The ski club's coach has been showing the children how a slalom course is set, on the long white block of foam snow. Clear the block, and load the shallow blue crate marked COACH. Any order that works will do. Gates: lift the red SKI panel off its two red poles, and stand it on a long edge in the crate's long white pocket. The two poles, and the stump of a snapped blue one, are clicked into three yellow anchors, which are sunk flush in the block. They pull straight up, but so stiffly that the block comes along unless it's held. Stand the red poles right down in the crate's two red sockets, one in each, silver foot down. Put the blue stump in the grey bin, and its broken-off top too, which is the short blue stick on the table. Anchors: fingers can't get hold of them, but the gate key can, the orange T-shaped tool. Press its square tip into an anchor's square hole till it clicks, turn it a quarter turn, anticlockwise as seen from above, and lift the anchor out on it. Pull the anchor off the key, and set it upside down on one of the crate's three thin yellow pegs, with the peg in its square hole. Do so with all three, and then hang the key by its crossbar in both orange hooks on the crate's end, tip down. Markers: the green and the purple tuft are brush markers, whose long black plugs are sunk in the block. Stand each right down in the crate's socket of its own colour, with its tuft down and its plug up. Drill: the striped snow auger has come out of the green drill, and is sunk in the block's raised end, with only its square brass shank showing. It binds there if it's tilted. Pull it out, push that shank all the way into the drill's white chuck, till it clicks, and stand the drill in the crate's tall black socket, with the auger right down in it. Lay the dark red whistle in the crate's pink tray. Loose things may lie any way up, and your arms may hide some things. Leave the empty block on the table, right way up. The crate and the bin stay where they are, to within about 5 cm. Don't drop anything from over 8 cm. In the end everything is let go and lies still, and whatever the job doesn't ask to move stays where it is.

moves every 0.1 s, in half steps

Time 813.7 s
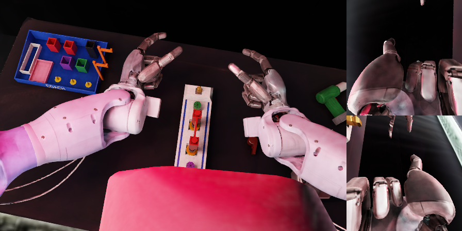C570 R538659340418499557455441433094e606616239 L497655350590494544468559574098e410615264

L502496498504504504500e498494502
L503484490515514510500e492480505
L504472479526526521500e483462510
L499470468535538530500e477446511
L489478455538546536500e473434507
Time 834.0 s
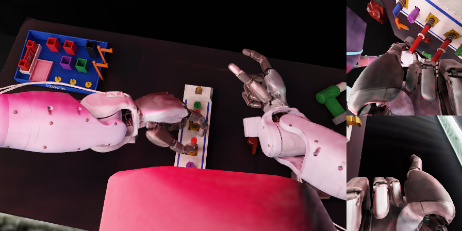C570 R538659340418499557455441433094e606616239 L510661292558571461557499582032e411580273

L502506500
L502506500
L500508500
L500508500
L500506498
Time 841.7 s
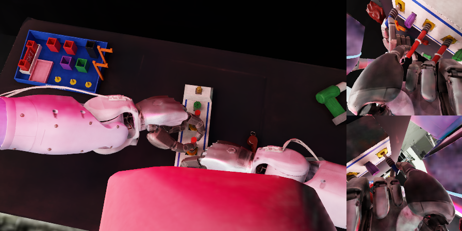C570 R505671270433565464547500412010e612607235 L510665292558571461557499582011e411583274

R539434504
R573442506
R549468505
R512492503
hold
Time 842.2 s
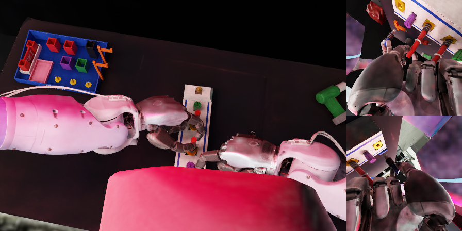C570 R515661271433565464547500412010e618600228 L510665292558571461557499582011e411583274

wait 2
R512502503504502498492e503496494
R544510515513502491492e512486481
R584520529524504481492e520476464
R619526538533504474492e526468445
R647524537539504470492e527466429
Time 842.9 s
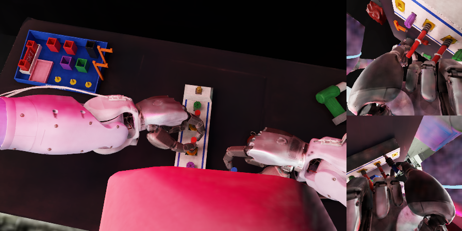C570 R535666277444580481546511412010e622595219 L510665292558571461557499582011e411583274

R664522527541504465492e523468415
R670522514538502462492e518474410
R665518498532502462492e510482410
R647516486524502465492e505490415
R622514479519502472492e498496428
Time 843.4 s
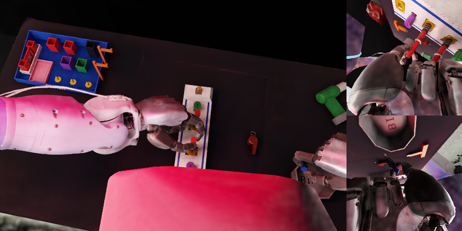C570 R577671277474596508551521416010e626590197 L510665292558571461557499582011e411583274

R590512478512500479492e496498446
R553508484507500487492e497502468
R520502496e499504486
hold
hold
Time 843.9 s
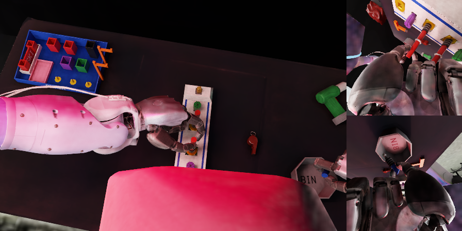C570 R587673275481597513552521417010e625590190 L510665292558571461557499582011e411583274

hold
hold
R500512500
R500524500
R500528500
R502528500
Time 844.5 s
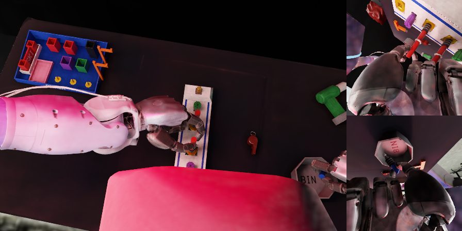C570 R587677274481597513552521417010e626590193 L510665292558571461557499582011e411583274

R500516500
R500516500500498500492
R502524502
R500528502
R500528500
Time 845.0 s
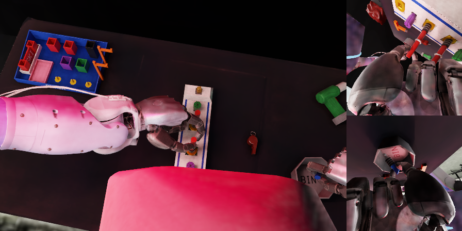C570 R587684275481597513553521418010e626591198 L510665292558571461557499582011e411583274

R500518500
R500514500
R500516500
R500510500500498500514
R500502502500498500514
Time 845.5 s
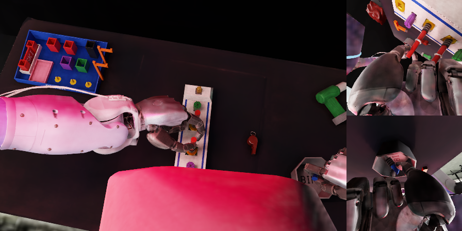C570 R587687274481597512554521418014e626591201 L510665292558571461557499582011e411583274

R498500500500500500512
hold
hold
hold
hold
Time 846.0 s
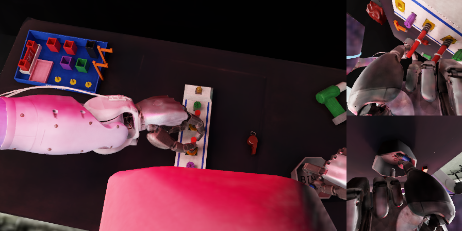C570 R587687275481597512554521418020e626591200 L510665292558571461557499582011e411583274

R500480500
R500460500
R502452502
R502452502
R472448523502500500513
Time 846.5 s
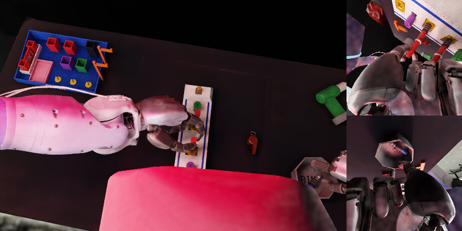C570 R586676276482598512554521418023e626590194 L510665292558571461557499582011e411583274

R445444546502500500513
R461466532500500500507
R491492509
hold
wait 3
R496500504e501500506
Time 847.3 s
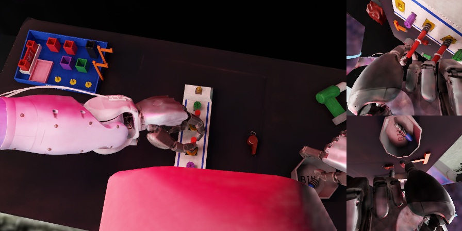C570 R580671281482598513554521418032e626590198 L510665292558571461557499582011e411583274

R492502519498498498500e501498526
R482504540495496494500e498498555
R470506558495494490500e494498579
R455508571495492488500e486498598
R438506581495490488500e476498611
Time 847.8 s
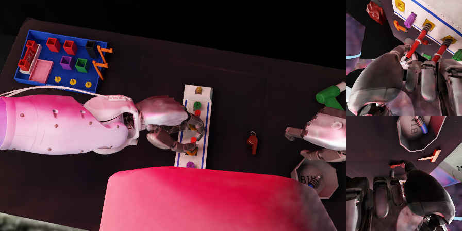C570 R572672295488599508559513420032e623589216 L510665292558571461557499582011e411583274

R419504585495490488500e461500621
R399502585495490488500e447502622
R380502581497488490500e434506620
R367500571497488492500e421506611
R361496555497490492500e416506598
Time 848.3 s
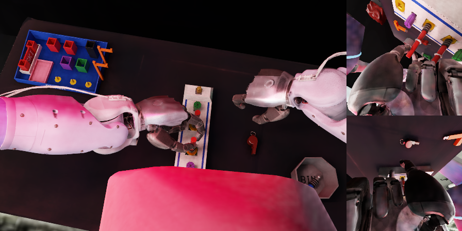C570 R542672316497600503567505426032e607590246 L510665292558571461557499582010e411583274

R361494539497490494500e414508584
R372496526498490496500e419508567
R389496516498492496500e429508550
R416496507e445506534
R450496501e468502518
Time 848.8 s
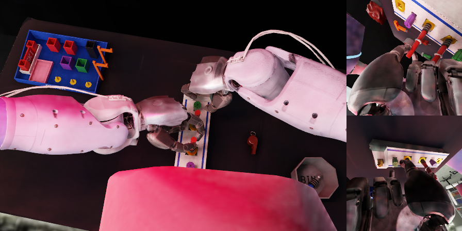C570 R514671321500600502571501430032e590592261 L510665292558571461557499582010e411583274

R482500500e489500507
hold
hold
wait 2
R500508500
R500516500
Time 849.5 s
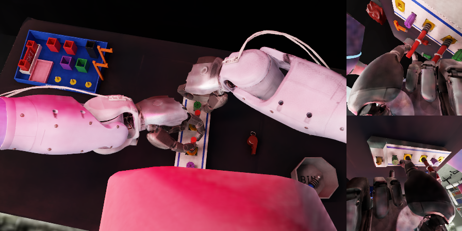C570 R513672321500600501571501430032e588592261 L510665292558571461557499582010e411583274

R500518500
R500516500
R500514500
R502514500
R502512500
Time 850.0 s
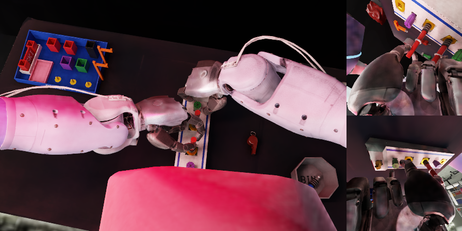C570 R513676321500600501571501430032e587594262 L510665292558571461557499582010e411583274

R500510500
R500510500
R500510500
R500508500
R500508500
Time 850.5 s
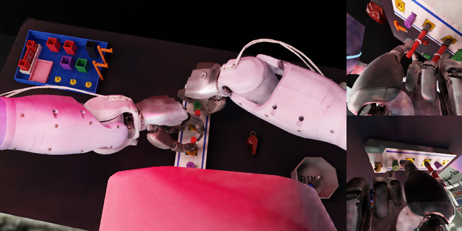C570 R513678321500600501571501430032e587595262 L510665292558571461557499582010e411583274

R500508500
R500508500
R500508500
R500508500
R500506500
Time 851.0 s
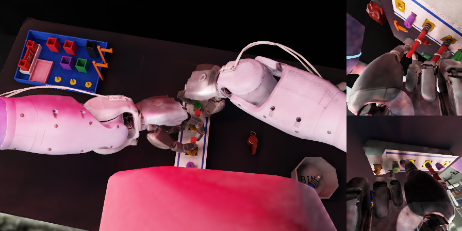C570 R513680321500600501571501430032e586596262 L510665292558571461557499582010e411583274

R500506500
R500508500
R500508500
R502504500498498500467
R502500500498498500467
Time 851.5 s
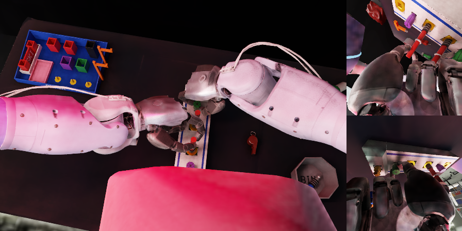C570 R513681321500600501572501430016e585597262 L510665292558571461557499582010e411583274

R500500500500500500486
R500500500500500500486
R500500500500500500486
R500502500
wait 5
L500496500
L502492500
L502490500
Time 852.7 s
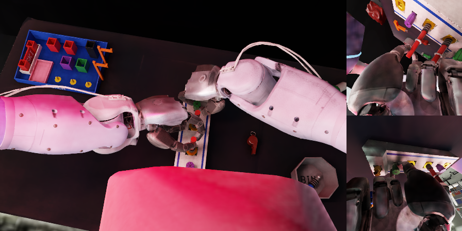C570 R513681321500600501572501430016e585597262 L510664292558571461557499582010e411582273

L500486500
L500460500
L500436502
L471432529
L443436554
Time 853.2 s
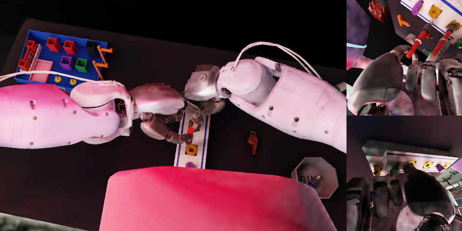C570 R513681321499600501572501430016e585597262 L506652296558571460557499582010e405576269

L434436561
L434436559
L432436562
L432436562e471498471
L463464534e480506482
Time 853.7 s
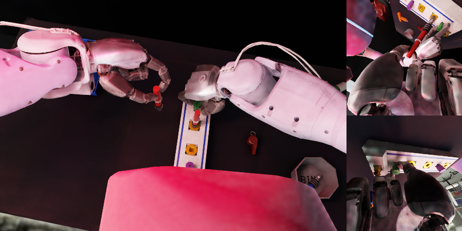C570 R513681321499600501572501430016e585597262 L489636311558571461557499582010e397572261

L491492507
hold
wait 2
L501502512502494500493e500504500
L499506548506482499493e500516504
L490512596510464497493e501532508
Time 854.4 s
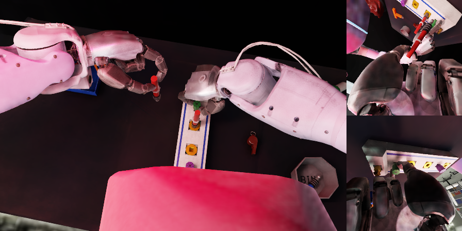C570 R513681321499600501572501430016e585597262 L488636319562572469548496587010e397575261

L474520632512446497493e501546508
L448526656510432495493e501558506
L413530668505420493493e500564502
L373542665501412494493e498568496
L334554644497408494493e497568490
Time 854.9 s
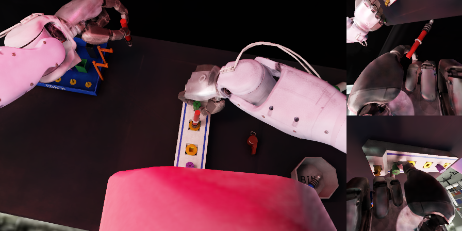C570 R513681321499600501572501430016e585597262 L465644362568570522479490597010e397590262

L311566609491408493493e496564484
L305570573489414493493e496556482
L319570538489426495493e496546482
L357558513489444495493e496536484
L414536501494466497493e497520490
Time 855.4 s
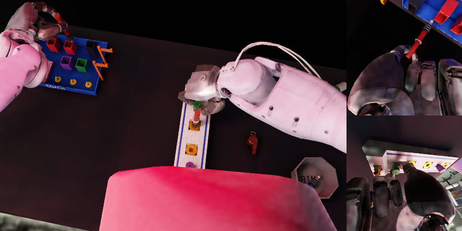C570 R513681321499600501572501430016e585597262 L420660376545571555423499564010e396603258

L470512499498488498493e500508496
L496502500
L500500500
hold
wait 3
L500504500498500502493
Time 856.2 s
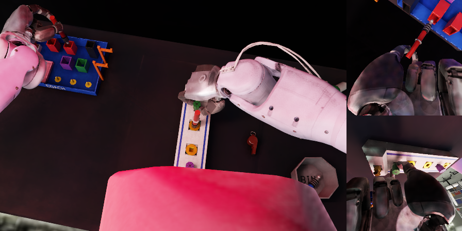C570 R513681321499600501572501430016e585597262 L418661376543571556421500561010e396604257

L502506500
L502508500
L500508500
L500508500
L500508500
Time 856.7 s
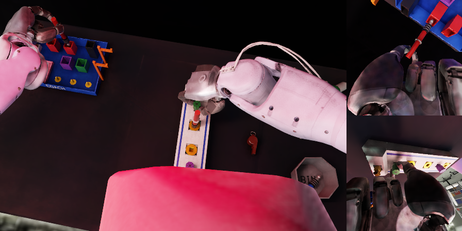C570 R513681321499600501572501430016e585597262 L418663376543572555421500561010e396604258

L500508500
L500508500
L500508500
L500506500
L500506500
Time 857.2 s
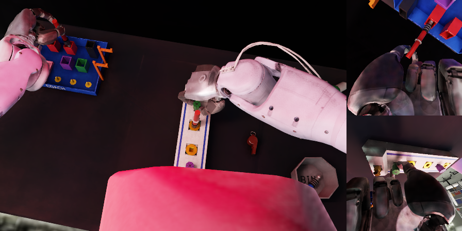C570 R513681321499600501572501430016e585597262 L418665376543572555421500561010e397605258

L500508500
L500508500
L500508500
L500508500
L500508500
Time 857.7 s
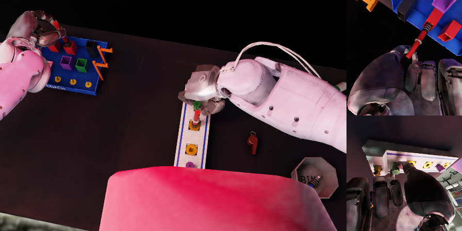C570 R513681321499600501572501430016e585597262 L418667376543572555421500561010e398606258

L500508500
L500508500
L500504500
hold
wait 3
L500510500
